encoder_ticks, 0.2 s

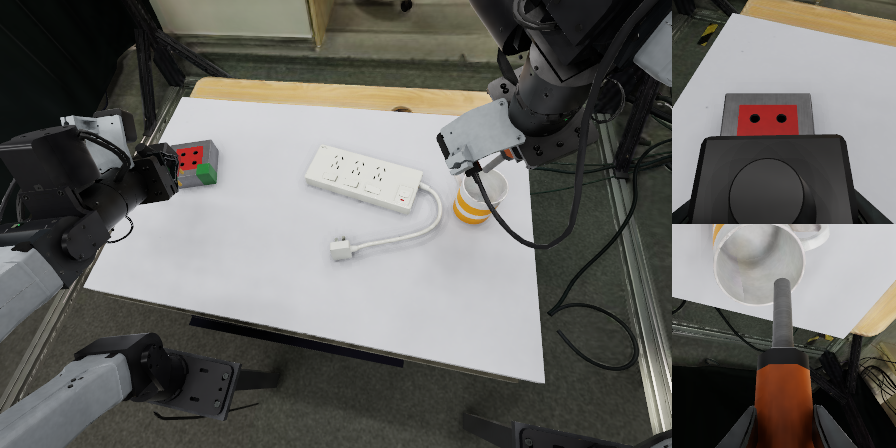R joints 33 107 107 -78 22 -86, 361 -152 212, 37 -21 -91, 85 48 24, 24. L joints 15 57 27 -4 1 -3, 311 392 140, 81 20 -55, 28 -96 5, 52. Camera 53 1 551, 41 16 -90, 18 -98 -9
2421,3262,3270,1156,2299,1065,24,2220,2693,2357,2007,2056,2016,52

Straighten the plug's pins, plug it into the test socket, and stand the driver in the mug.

2424,3269,3261,1151,2322,1064,0,2233,2702,2316,2062,2051,2045,10
